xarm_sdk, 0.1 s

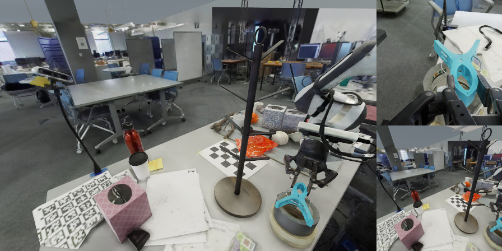R 477 18 136, -14 92 -36, 99 16 1, 32. Camera 428 455 517, 71 -54 -46, -63 -78 -5
arm.set_servo_cartesian([476.9, 18.1, 136.1, 179.1, -68.7, 99.8])
arm.set_gripper_position(308)

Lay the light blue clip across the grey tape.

arm.set_servo_cartesian([472.7, 18.9, 137.2, 181.1, -68.1, 98.5])
arm.set_gripper_position(0)
